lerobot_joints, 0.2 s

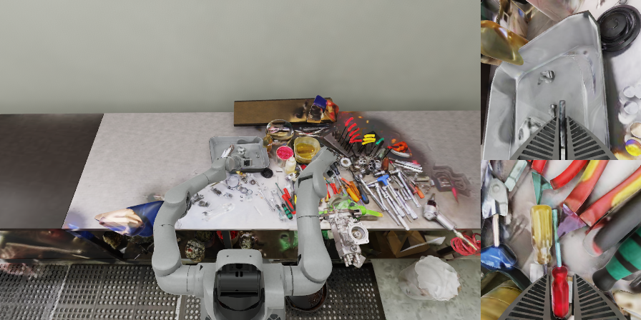R joints 45 1 142 -52 -27 -1 -41, 679 -408 31, 31 0 -95, -68 70 -22, 29. L joints -19 19 92 -62 -13 28 -25, 744 -16 44, 55 -31 -78, -82 0 -58, 7. Camera -126 -15 1429, 53 2 -84, 1 -100 -2
{"right_j1.pos": 44.8, "right_j2.pos": 0.7, "right_j3.pos": 142.0, "right_j4.pos": -52.2, "right_j5.pos": -27.0, "right_j6.pos": -1.4, "right_j7.pos": -41.4, "right_grip.pos": 24, "left_j1.pos": -19.2, "left_j2.pos": 18.8, "left_j3.pos": 91.9, "left_j4.pos": -62.4, "left_j5.pos": -12.6, "left_j6.pos": 27.5, "left_j7.pos": -25.3, "left_grip.pos": 6}

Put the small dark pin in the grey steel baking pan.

{"right_j1.pos": 44.1, "right_j2.pos": 0.3, "right_j3.pos": 142.1, "right_j4.pos": -51.0, "right_j5.pos": -26.7, "right_j6.pos": -0.8, "right_j7.pos": -41.7, "right_grip.pos": 24, "left_j1.pos": -18.8, "left_j2.pos": 17.2, "left_j3.pos": 92.0, "left_j4.pos": -59.0, "left_j5.pos": -12.3, "left_j6.pos": 25.3, "left_j7.pos": -25.7, "left_grip.pos": 0}
